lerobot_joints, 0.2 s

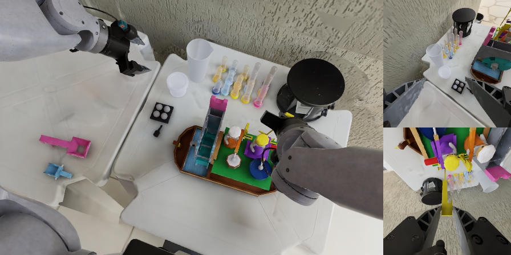R joints 43 -57 -57 -132 -19 29 41, 429 -114 319, 70 5 -72, 12 97 19, 21. L joints -46 -39 82 -90 -83 -1 -30, 499 299 289, 45 -42 -79, -81 -56 -16, 82. Camera 100 12 897, 37 13 -92, 34 -94 0
{"right_j1.pos": 42.7, "right_j2.pos": -57.3, "right_j3.pos": -56.7, "right_j4.pos": -131.8, "right_j5.pos": -19.4, "right_j6.pos": 29.4, "right_j7.pos": 41.3, "right_grip.pos": 25, "left_j1.pos": -45.6, "left_j2.pos": -38.7, "left_j3.pos": 81.7, "left_j4.pos": -89.6, "left_j5.pos": -82.6, "left_j6.pos": -0.6, "left_j7.pos": -29.7, "left_grip.pos": 99}

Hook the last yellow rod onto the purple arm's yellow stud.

{"right_j1.pos": 43.9, "right_j2.pos": -58.8, "right_j3.pos": -57.7, "right_j4.pos": -133.0, "right_j5.pos": -21.3, "right_j6.pos": 28.3, "right_j7.pos": 41.5, "right_grip.pos": 0, "left_j1.pos": -45.6, "left_j2.pos": -38.7, "left_j3.pos": 81.7, "left_j4.pos": -89.6, "left_j5.pos": -82.6, "left_j6.pos": -0.6, "left_j7.pos": -29.7, "left_grip.pos": 100}
